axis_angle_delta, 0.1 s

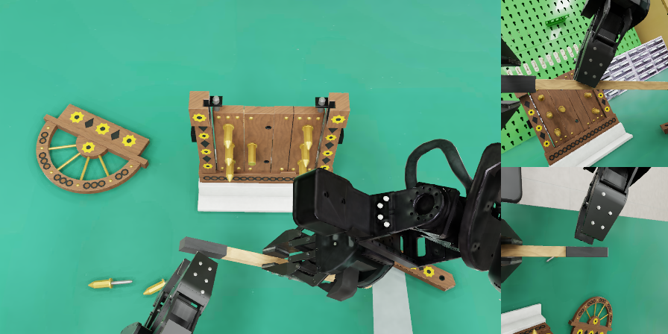R 392 26 186, 11 71 -69, 99 -7 9, 12. L 369 117 213, 92 -38 -6, 12 42 -90, 35. Camera 140 55 832, 50 0 -86, 1 -100 0

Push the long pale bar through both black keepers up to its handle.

right position: 0.0 0.0 0.0; gripper: 0.0
left position: 0.7 -0.3 0.0; rotation: -0.13 -0.67 -0.73 0.1; gripper: 3.6
